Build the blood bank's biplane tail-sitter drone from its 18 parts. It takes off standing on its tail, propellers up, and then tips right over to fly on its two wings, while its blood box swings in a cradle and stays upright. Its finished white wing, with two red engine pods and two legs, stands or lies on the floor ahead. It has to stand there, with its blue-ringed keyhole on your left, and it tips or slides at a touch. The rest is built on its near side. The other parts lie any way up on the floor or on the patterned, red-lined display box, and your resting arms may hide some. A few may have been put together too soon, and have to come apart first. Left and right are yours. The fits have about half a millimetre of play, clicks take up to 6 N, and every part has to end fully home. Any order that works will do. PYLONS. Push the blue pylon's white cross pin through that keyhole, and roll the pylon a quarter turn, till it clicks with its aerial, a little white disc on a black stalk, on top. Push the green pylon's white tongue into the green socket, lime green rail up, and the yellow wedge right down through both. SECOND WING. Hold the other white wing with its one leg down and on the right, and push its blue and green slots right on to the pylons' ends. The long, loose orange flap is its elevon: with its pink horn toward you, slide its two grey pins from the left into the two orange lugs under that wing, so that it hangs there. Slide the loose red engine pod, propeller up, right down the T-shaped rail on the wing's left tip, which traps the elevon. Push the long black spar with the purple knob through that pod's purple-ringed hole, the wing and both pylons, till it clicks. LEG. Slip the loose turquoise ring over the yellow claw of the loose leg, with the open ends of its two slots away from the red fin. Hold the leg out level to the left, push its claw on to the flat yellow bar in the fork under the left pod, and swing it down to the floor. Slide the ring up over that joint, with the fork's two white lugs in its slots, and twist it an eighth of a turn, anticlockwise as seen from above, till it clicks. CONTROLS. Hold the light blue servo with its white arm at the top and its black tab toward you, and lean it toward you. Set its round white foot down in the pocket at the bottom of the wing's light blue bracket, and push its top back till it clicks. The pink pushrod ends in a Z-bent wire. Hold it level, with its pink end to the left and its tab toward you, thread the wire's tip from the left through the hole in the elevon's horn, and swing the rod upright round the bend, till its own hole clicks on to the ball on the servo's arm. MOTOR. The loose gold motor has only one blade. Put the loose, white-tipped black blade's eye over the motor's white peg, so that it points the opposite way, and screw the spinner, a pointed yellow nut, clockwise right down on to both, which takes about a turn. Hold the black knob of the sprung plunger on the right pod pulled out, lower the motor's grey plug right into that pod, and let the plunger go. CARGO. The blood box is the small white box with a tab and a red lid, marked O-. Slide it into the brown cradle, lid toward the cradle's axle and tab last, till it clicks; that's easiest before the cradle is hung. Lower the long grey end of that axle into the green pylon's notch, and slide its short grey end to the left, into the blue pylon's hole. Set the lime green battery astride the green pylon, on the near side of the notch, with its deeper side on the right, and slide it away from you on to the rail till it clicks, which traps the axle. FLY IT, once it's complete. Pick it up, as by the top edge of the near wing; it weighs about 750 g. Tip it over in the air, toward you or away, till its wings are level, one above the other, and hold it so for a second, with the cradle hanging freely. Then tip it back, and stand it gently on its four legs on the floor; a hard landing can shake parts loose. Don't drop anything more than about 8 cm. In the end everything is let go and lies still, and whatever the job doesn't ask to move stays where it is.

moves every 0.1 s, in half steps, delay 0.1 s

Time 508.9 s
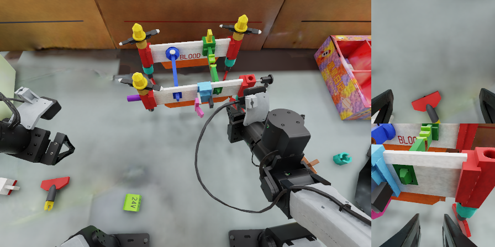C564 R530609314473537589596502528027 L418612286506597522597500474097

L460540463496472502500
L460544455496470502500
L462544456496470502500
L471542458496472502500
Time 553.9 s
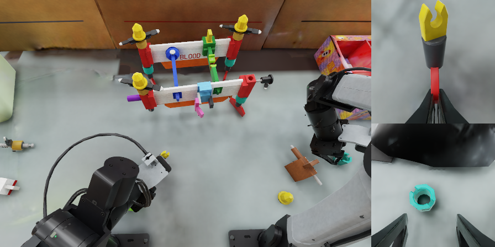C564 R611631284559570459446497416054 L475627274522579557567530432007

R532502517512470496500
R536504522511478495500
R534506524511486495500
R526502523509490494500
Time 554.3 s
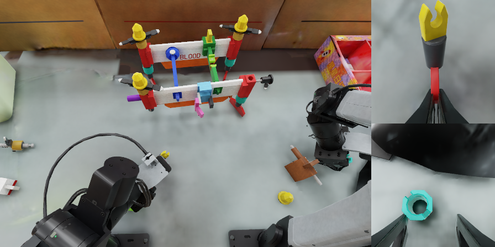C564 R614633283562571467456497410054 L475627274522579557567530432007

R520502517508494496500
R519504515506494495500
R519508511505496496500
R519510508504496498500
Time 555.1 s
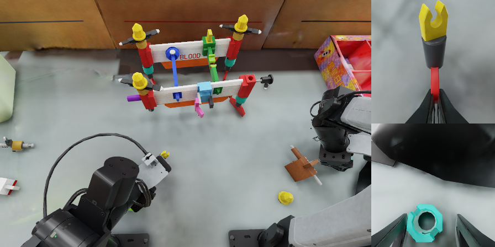C564 R618635283564571469458499409054 L475627274522579557567530432007

R506504512504496498487
R505504511504496498487
R505502511504496498494
R504502508
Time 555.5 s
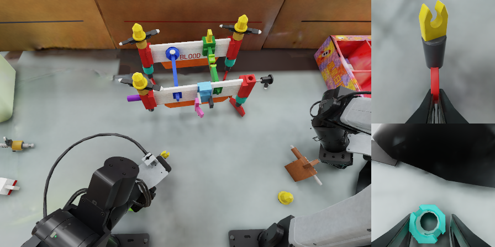C564 R619636283564571470458500409042 L475627274522579557567530432007

R503500507
hold
R499500502500500500488
R500500500500500500487
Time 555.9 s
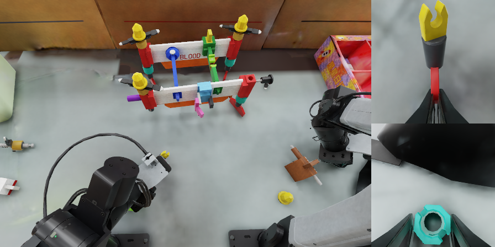C564 R619636284565570472459501409040 L475627274522579557567530432007

R498500499500500500493
hold
hold
hold
R498500499500500500469
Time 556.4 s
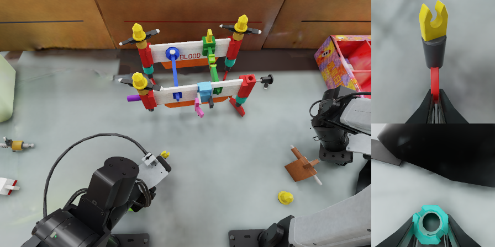C564 R619636284565570472459501409031 L475627274522579557567530432007

R498500499500500500469
R498500499499500502470
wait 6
R500490500 L513498502500506497493
R500482500 L528494502499514494493
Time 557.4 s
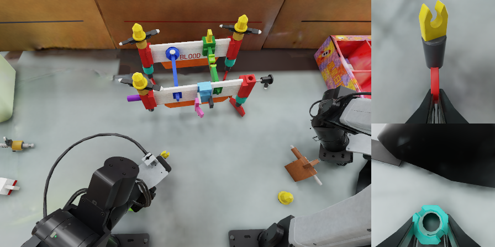C564 R619636284565570472459501409031 L475627274522579557567530432007

R497464505500496503490 L550486506499526487493
R494448513502492504490 L569474506499536480493
R485442529503480509490 L584460510501544474493
R479444541504472515490 L594454509503548471493
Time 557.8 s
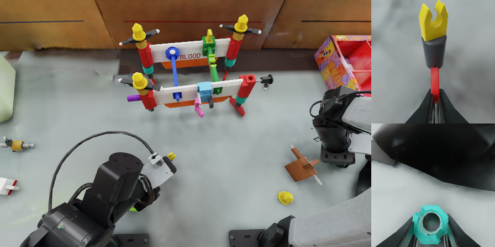C564 R618633282564571470461496408031 L480628274530580551561525425007

R469454544502464521490 L590452507506548470493
R462460544500458524490 L587454505506546470493
R457460543499454526490 L579452502508544471493
R456458545500452524490 L575452501508542471493
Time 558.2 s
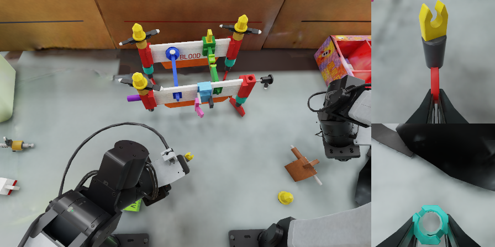C564 R613628286560577478477491403031 L492624274549576542547518413007

R455456547502450526490 L570452498509540472493
R454456546502450526490 L567452498509540472493
R450454543503448524490 L563454497511538474493
R449452542504448522490 L559454495510538475493
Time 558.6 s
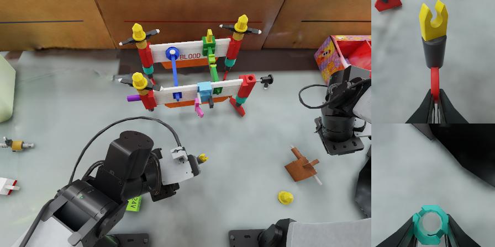C564 R606624291554584488501486401031 L500620274563570533533514407007

R446454538505446521490 L557452496511536474493
R446452538507446522490 L555450495511536474493
R445454537508444520490 L553452493511536474493
R443454536508444520490 L550452491511536474493
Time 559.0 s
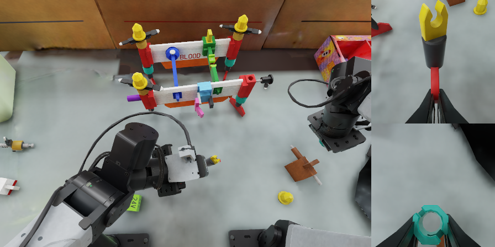C564 R599620293546589497524485404031 L506617274572564525521514403007

R442456535509444519490 L548452490511538474493
R442456535510444517490 L547452489511538474493
R440454534513444516490 L541456490510532475493
R441452532514442515490 L534460490510528478493
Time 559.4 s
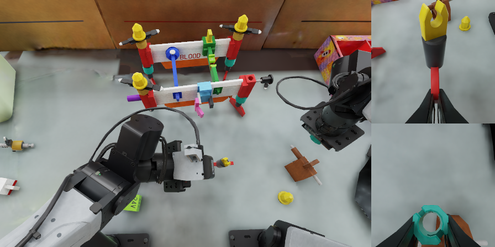C564 R589615295535593508552487415031 L513612273582555514506515401007

R439450531514442515490 L524466490508520481493
R439450528515442513490 L516472491506516487493
R440450526517444514490 L512478494504510491493
R446454525518450513490 L508482496503508492493
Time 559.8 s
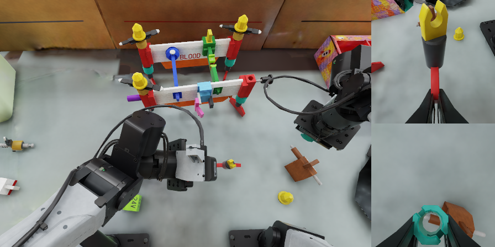C564 R579611296525596516573492432031 L516610272586550509500517402007

R454456524518458510490 L508486496502506494493
R467464526517470507490 L506486495502506494493
R472466527517474507490 L505488496502506497493
R474464526518476505490 L504492498
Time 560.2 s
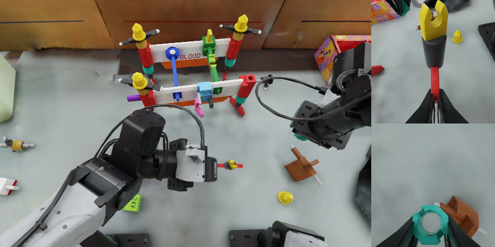C564 R573609295517596521584497446031 L516608272587548508499518402007

R474462526519476504490 L503496500
R474460526519478504490
R476462524519478504490 L498504499
R476464524518478505490 L498504499
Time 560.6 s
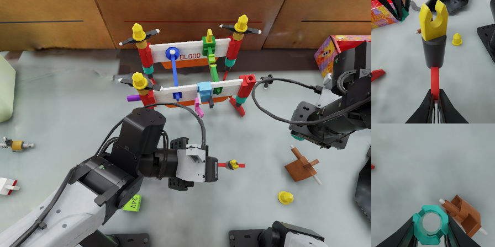C564 R571607295514596523589498454031 L517607272588547507497519402007

R480466525518482505490 L498504499
R484468526518488503490 L498504499
R488468528518492503490
R491468528518494503490
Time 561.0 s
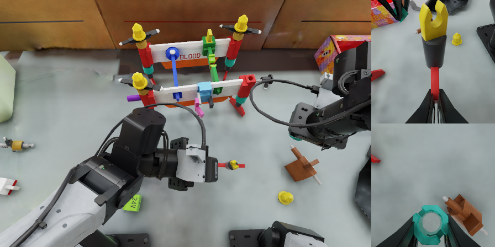C564 R569607294511597524591500459031 L517607272588547506497519402007

R492468529518494503490
R492470529518494503490
R494474525516496501490
R496484519512498501490
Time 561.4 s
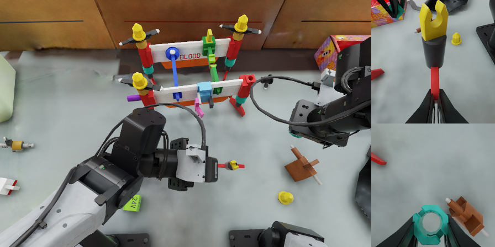C564 R568604296510596527592502461031 L517608272588548506497519402007

R498492513507498500490
R500498507
hold
hold
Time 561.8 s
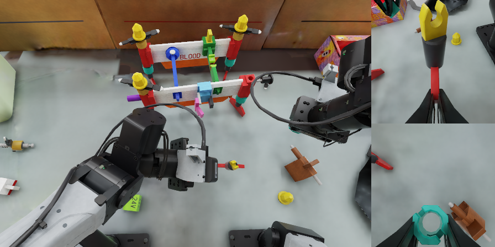C564 R567603298509595531592504462031 L517608272588548506497519402007

hold
R483492496502486501490
R465482490505470503490
R450474487508456506490
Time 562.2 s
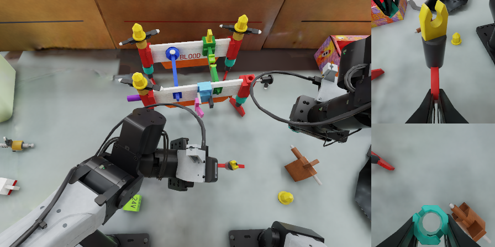C564 R566602298508594533593504465031 L517608272588548506497519402007

R445472481508450506490
R441476476505448506490
R440478475505446506490
R441478473505446506490
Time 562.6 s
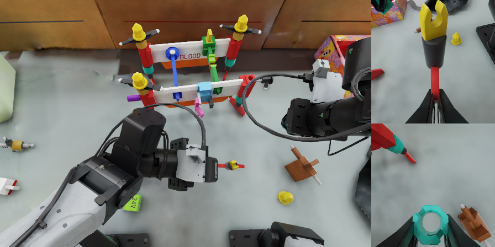C564 R558597296498592540599508488031 L517608272588548506497519402007

R442476472508446506490
R440474470509446504490
R440474468511446505490
R441474466511446505490
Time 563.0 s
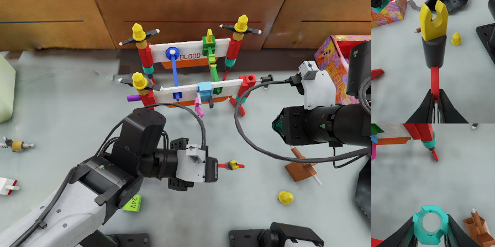C564 R550592293485589544598509515031 L517608272588548506497519402007

R442476464511446505490
R443478463513446506490
R443480460514446505490
R444480458515448506490
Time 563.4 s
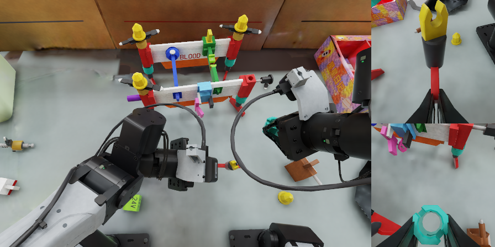C564 R542587288473584547591507541031 L517608272588548506497519402007

R442484457515446506490
R446486455515448506490
R447490453514448505490
R448492452514448505490
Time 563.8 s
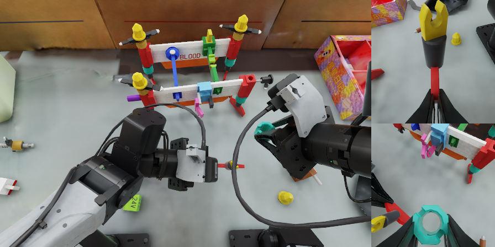C564 R534582282461578549578500563031 L517608272588548506497519402007

R448494449514448505490
R452496450513450506490
R456500452513454506490
R466506462505466506490
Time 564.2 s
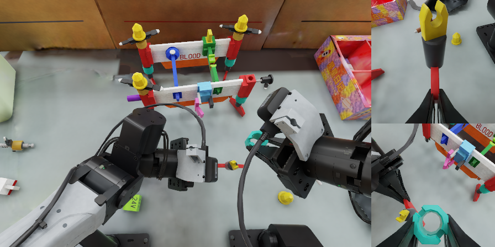C564 R528577275449572548560490579031 L517608272588548506497519402007

R469508464503470507490
R473510469501474506490
R475510470501476506490
R476510471499480504490
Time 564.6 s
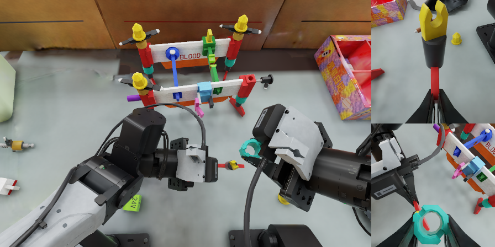C564 R525576270442568546549483586031 L517608272588548506497519402007

R482512477497484505490
R483512479495484507490
R484512477495484507490
R483512476498484506490
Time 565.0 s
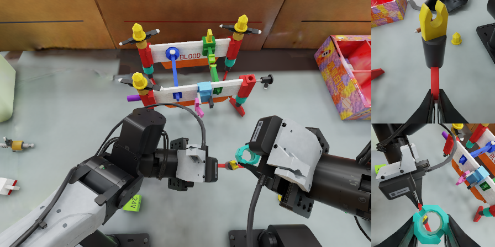C564 R522575268438565544541479589031 L517608272588548506497519402007

R486514478495488507490
R489516485492492504490
R492516490489496505490
R494516491489498505490
